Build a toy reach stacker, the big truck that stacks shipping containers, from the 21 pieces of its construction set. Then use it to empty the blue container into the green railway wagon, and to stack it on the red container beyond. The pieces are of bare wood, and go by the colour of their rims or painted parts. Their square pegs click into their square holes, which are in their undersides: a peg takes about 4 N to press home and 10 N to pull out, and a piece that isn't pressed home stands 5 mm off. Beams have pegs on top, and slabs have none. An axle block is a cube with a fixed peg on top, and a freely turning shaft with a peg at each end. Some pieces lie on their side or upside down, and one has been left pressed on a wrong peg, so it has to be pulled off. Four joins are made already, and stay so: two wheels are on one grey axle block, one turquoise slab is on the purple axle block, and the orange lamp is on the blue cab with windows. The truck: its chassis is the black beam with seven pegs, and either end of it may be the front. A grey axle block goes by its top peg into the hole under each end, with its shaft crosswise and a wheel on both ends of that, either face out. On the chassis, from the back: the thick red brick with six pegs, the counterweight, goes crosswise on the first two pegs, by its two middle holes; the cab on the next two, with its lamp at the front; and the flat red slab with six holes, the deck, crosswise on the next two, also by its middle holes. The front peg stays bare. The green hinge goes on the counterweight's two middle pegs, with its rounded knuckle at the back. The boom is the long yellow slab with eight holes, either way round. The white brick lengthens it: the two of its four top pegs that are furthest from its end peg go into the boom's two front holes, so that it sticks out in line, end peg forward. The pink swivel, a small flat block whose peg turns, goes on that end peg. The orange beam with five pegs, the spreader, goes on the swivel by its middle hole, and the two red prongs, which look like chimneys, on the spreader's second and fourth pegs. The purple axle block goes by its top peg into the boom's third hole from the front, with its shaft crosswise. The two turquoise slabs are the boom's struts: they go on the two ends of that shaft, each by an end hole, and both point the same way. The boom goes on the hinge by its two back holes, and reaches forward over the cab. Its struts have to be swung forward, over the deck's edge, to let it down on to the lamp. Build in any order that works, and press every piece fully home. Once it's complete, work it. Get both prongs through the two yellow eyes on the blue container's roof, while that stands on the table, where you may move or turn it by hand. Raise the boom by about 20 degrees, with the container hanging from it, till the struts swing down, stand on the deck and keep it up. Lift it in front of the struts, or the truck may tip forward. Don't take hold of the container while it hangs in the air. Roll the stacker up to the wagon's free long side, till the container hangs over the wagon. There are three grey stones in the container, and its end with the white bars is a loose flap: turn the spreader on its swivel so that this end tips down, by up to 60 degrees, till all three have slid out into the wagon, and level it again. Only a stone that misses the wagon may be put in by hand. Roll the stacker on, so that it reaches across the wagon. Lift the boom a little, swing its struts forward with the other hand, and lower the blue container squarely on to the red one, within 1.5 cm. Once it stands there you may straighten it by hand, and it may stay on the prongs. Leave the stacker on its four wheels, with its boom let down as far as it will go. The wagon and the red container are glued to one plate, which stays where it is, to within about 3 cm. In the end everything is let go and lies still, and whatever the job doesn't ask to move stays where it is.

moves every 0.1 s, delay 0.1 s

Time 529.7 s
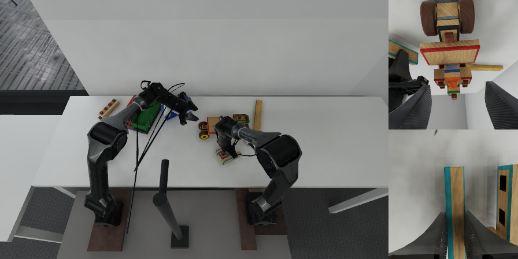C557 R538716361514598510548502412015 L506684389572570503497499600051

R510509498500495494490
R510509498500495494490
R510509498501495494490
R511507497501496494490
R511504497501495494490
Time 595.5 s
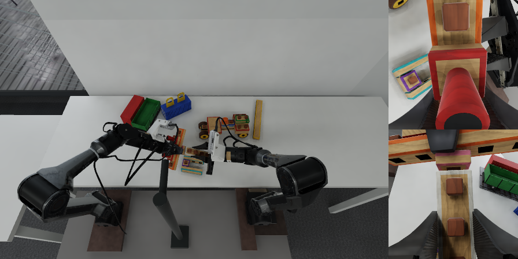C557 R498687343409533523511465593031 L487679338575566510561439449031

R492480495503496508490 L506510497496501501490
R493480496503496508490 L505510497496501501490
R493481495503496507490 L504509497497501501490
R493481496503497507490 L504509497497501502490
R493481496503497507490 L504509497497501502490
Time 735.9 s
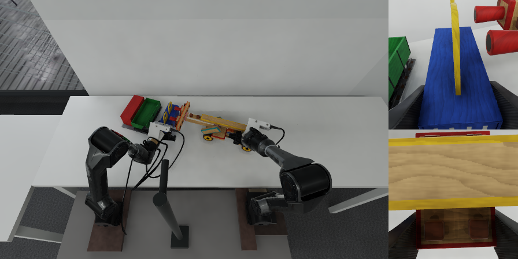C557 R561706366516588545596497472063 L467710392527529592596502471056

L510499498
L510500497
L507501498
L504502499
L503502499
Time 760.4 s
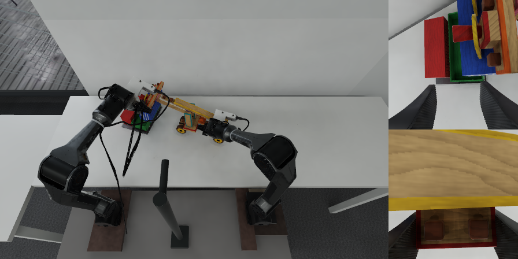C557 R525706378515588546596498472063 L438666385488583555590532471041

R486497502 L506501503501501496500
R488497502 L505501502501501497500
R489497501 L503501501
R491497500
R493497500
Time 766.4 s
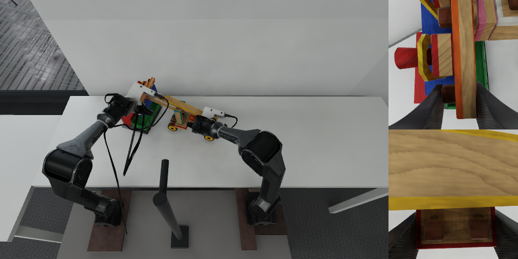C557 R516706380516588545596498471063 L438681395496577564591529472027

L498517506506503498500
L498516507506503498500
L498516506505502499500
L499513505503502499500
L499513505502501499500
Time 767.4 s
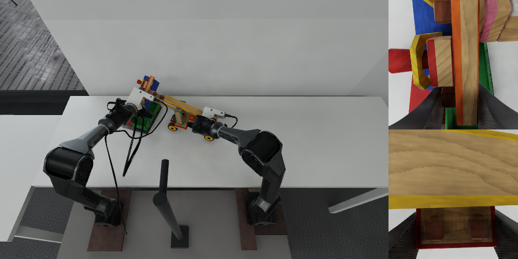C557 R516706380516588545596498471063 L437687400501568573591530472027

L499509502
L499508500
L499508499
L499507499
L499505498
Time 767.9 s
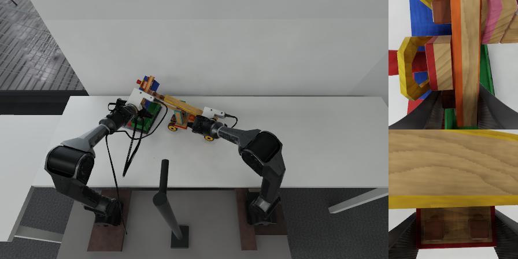C557 R516706380516588545596498471063 L438688401502566575591529472027

L498505498
L499504498
L499504498
L499503498
L499503498
L499503498
L499502499
L499502499
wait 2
L500496498
L500491497
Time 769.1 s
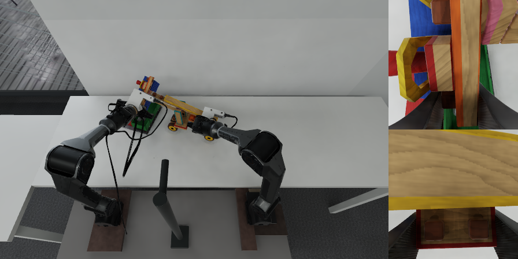C557 R516706380516588545596497471063 L437689401502567574592529472027

L499490495498500502500
L499488493496499503500
L500485491495499503500
L500484489495499503500
L501482489495499502500
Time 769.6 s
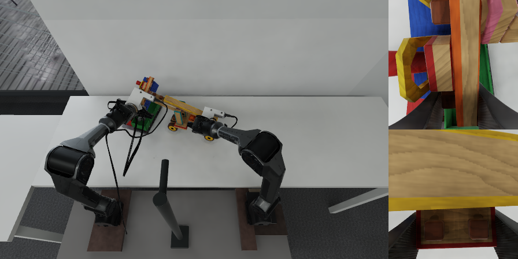C557 R516705380516588545596497472063 L437688399499572569591529471027

L502480489495499502500
L503478490496499502500
L505476491496499502500
L506473493497499501500
L507471494498500501500
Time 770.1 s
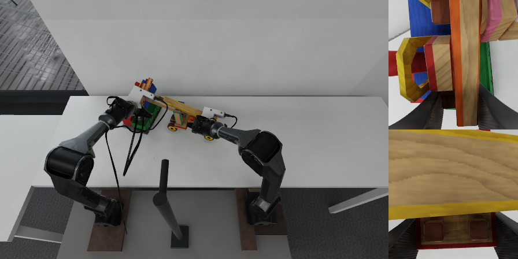C557 R516706380515588545596497473063 L436685394493580560592529472027

L509471497499501501500
L509471499500501501500
L509472501501502501500
L510473502501502500500
L509475502503502500500
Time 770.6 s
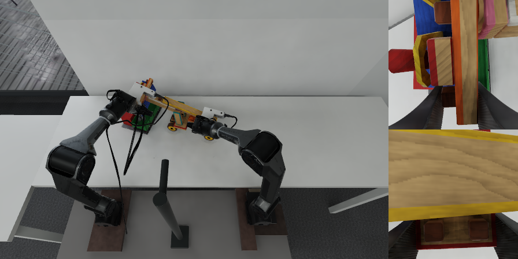C557 R516706380515588545596498472063 L436681392489585552592529472027

L509477503505503499500
L508479504506503499500
L508479504506503499500
L508479504506503499500
L508480504506503499500
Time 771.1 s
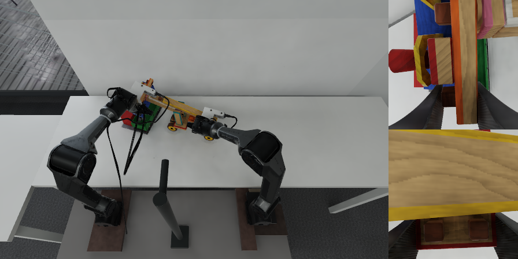C557 R516706380515588545596498472063 L437680392489585552591529472027

L507482503506503499500
L505485502505502499500
L504489502504501499500
L503493502
L502496502
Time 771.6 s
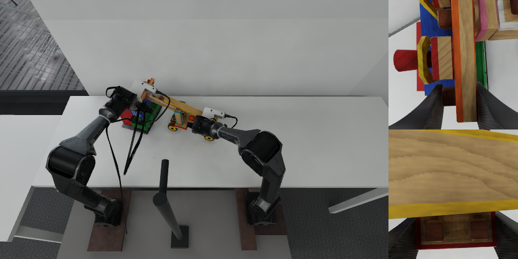C557 R516706380516588545596497471063 L438677392490583555591530471027

L501497502
L501498502
hold
hold
hold
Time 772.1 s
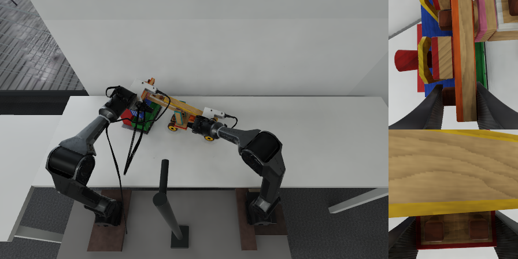C557 R517706380516588545596497471063 L438676393490583555591530471027

L500500501500500499520
L500500500500500499520
L496503499499499500510
L494507498497498501500
L494508498497498501500
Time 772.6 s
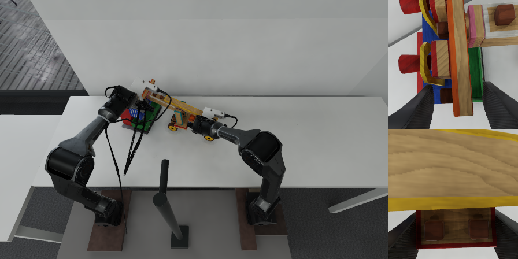C557 R516706380516588545596497471063 L440674393493581558590530470046

L494507498497498501500
L496501493497498501500
L497495488497499501500
L499483481
L501471476
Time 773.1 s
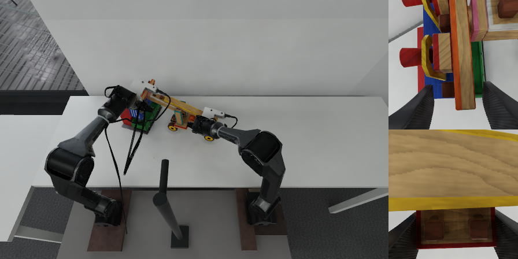C557 R516706380516588545596497471063 L439673391491583556591530470046

L503476481
L502487489
L501496495
L501500498
L502500498
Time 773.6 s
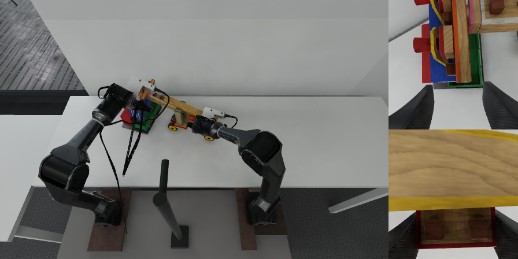C557 R516706380516588545596497471063 L439667387491582556591530470046

L502499498
L501499499
hold
hold
hold
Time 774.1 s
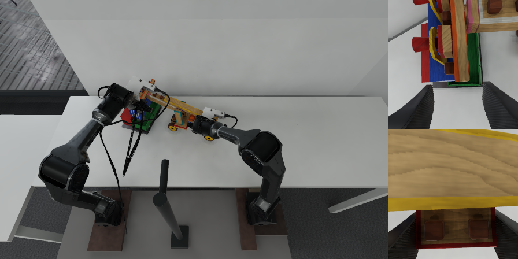C557 R516706380516588545596497471063 L439667386491583556591530470046

hold
R495499502500500501500 L502497515505501499495
R489499504 L504493530510503497495
R488499504 L504493531511503497495
R484499503 L503493536512503496495
R483499503 L503493536512503496495
R483499502500503502500 L504492536512503496495
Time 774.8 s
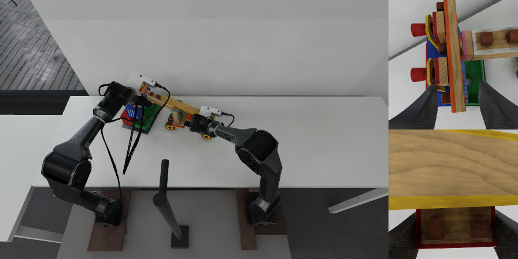C557 R512706383515588546596497473063 L441665396496576565591530470037

R488499501500503502500 L504493526510502497495
R487499501500503502500 L503494516507501497495
R486499501500503501500 L501495510504501498495
R486499501500503501500 L500496507503501498495
R488499500499503502500 L501496507503501498495
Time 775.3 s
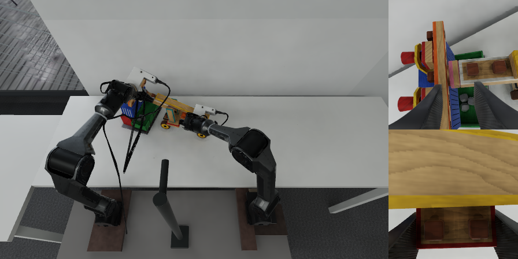C557 R506706385515587546596497474063 L441664401499572569590530470028

R493499499499503502500 L501496506503500498495
R493498499499503501500 L501497505503500499500
R492498498499503501500 L501497504
R492498498500503501500 L500498502
R492499498500503502500
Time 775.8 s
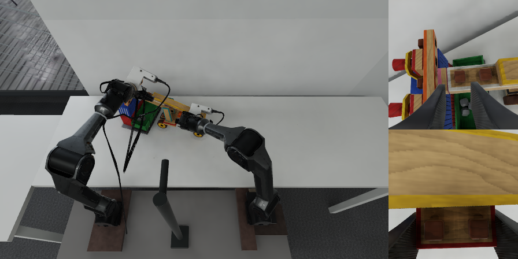C557 R503706386515587546596497474063 L442664403500571571591530470023

R493499498499503502500
R495499498499503502500
R498498497499503501500
R500498496
R500498496
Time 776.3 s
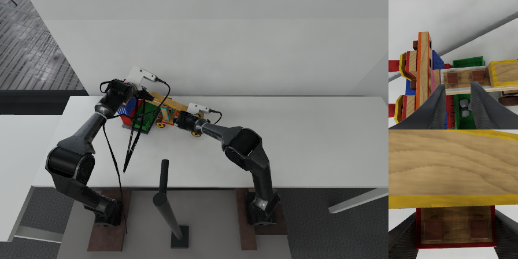C557 R501706387515587546596498473063 L442664403500571571591530471023

R500499496
R500499496
R500499497
R501499497
R501499498
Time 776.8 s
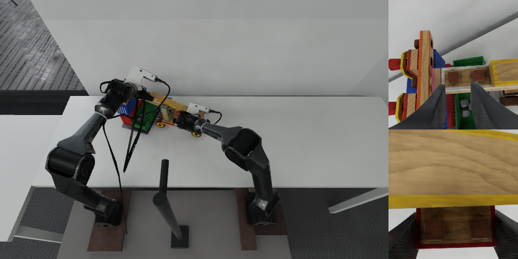C557 R501706386515588545596498472063 L442663403500570571591530471023

hold
hold
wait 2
L500506507
L499511513
L499514516
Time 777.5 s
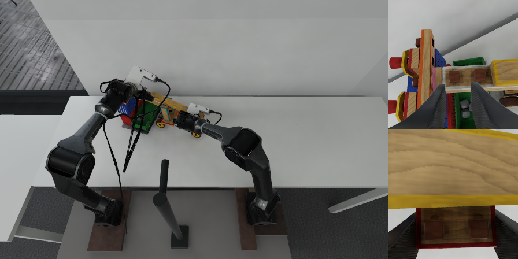C557 R501706385516588545596498471063 L442665405500570571591530471023

L499511514
L501508512
L501505510
L502504509
L502504508
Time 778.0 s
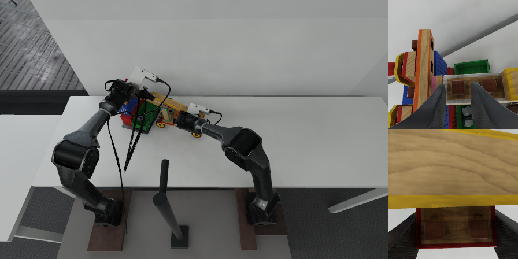C557 R501706385516588545596498471063 L441670409499571570591530471023

L502503508
L501502507
L501502506
L501501504
L501500502
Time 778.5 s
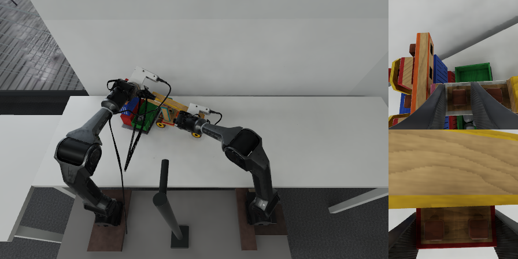C557 R501706385516588545596498471063 L441671412499570571591530471023

L501500501500500500492
L501501501500500500492
L500500501500500500488
L500500500499500500490
L499500500499500500491
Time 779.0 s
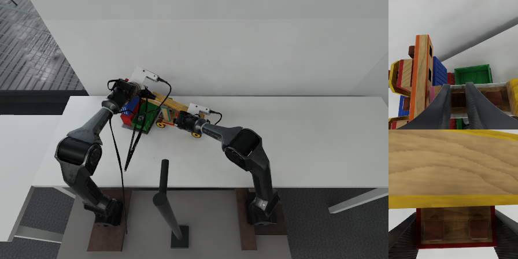C557 R501706385516588545596498471063 L442671412500570571591530471013

L500500500500500500495
L500500500500500500495
L499500500500500500495
L499500500
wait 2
R500500500500500500517
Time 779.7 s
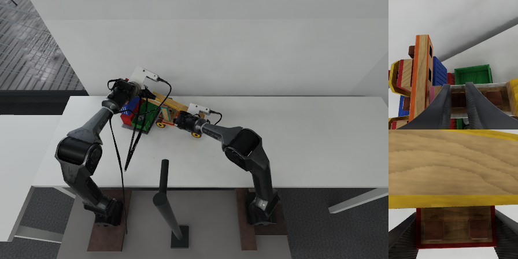C557 R501706385516588545596498471063 L442671412500570571591530471013

R500500501501500500517
R500501500500500500510
R500503500
R501503500
R500503500
R498491494
R495479487501499499500
R487476490506493499495
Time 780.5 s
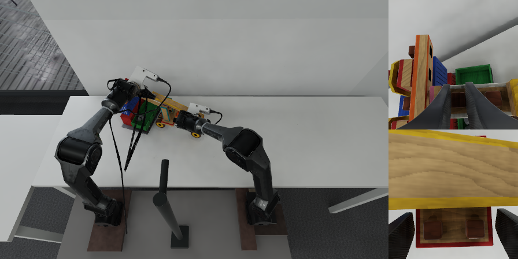C557 R501703385516588546595498470079 L441671412499570571591530471013

R478477495510488499495
R473482502514484499495 L502497500
R473487505515483499495 L502493500
R472489507516482499495 L503489500501500501490
R471488507516482499495 L504485499502500502490
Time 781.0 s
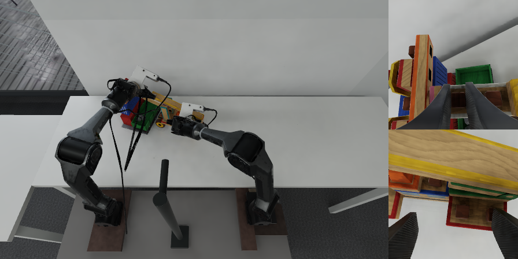C557 R492697385507579561599500489070 L441671412499571571591530471013

R479490505512488500495 L503486499
R481490504511489500495 L503485499503500502490
R482491504510489500495 L503484499503501502490
R482491504510489499495 L503484500503501502490
R486492502507492499495 L503484500503501502490
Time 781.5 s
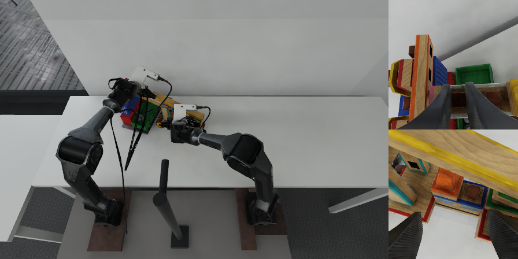C557 R484694388496569573600500506062 L442671412498571570591531472013

R488493501506493500495 L502485500503501502490
R490495501506494499495 L502485499503501502490
R490495502506494499495 L502485499503501502490
R489494502506494499495 L502485500503501502490
R489495501506494499495 L502487500503501501490
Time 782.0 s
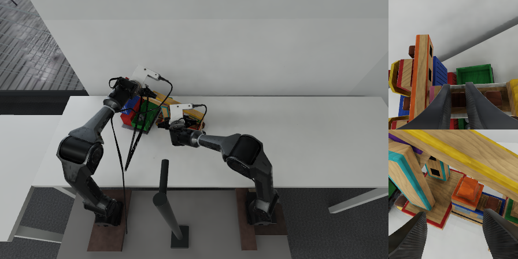C557 R480692389489563577599499515053 L442669412497571571590533472013

R490496501506494499495 L501489500503501501490
R493498500504496499495 L501492500
R495499500503498499495 L501492500
R497500500502499499495 L501493500
R499501500501500499495 L501495500
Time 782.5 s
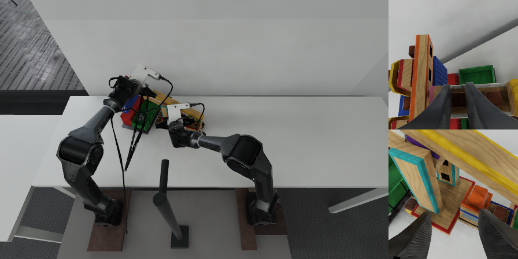C557 R477690389485560579598498520044 L442668412496570571589535471013

R499501500501500499495 L502496500
R499501499501500499495 L502497500
R500500499501500499495 L501498500
R501500500500500500495 L501498500
R501500501500501500495
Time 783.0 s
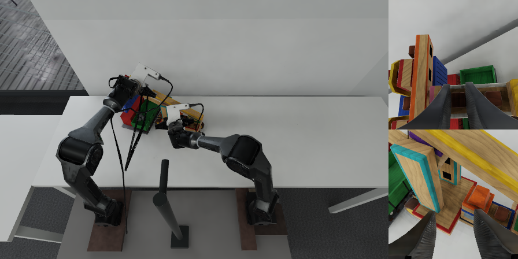C557 R477691389484559579598498521035 L442667412496569572589535471013

R501499501500501500495
R501499501500501500495
R501499501500501500495
R501499501500500500495
R501499501500500500495
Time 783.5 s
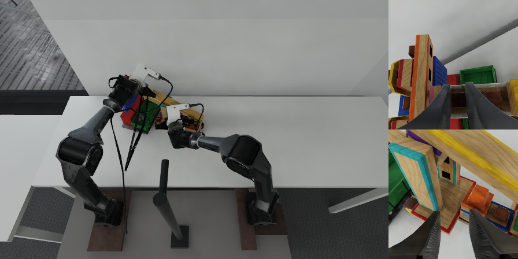C557 R477691389485559579598498521026 L442667412496569572589536471013

R500499500500500500495
R499499499500500500495
R500499500500500500495
R500499500500500500495
R500499500500500500495
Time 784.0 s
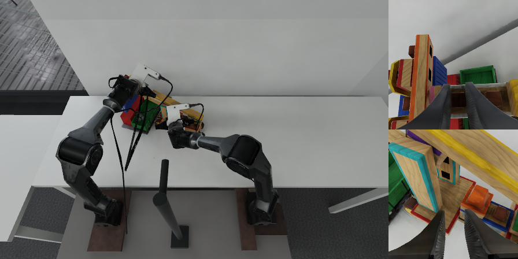C557 R477691389485559579598497521018 L442667412496569572589536471013

R500499500500500500495
R500499500500500500495
R500499500500500500495
R500499500500500500495
R500500500500500500495
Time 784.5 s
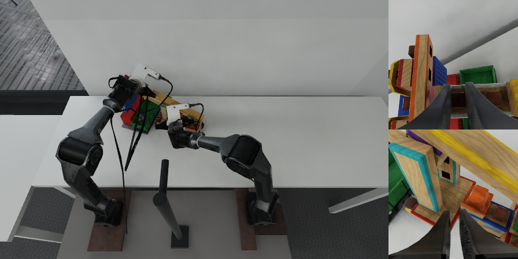C557 R477691389485559579598497521006 L442667412496569572589535471013

R500500500500500500495
hold
hold
hold
R495502506 L499497502501501499490
R490505513499500501507 L498495503501501498490
